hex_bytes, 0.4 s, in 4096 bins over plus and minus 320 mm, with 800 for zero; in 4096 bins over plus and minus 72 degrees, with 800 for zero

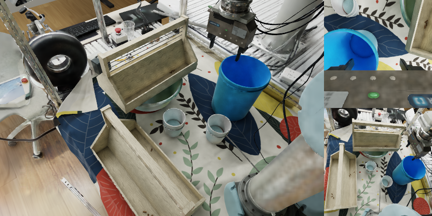R 228 448 608, 3 100 -3, -72 4 70, 100. Camera 705, 1 79 61, 100 -1 0

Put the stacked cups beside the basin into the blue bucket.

83280F7D68007F77FC0A3
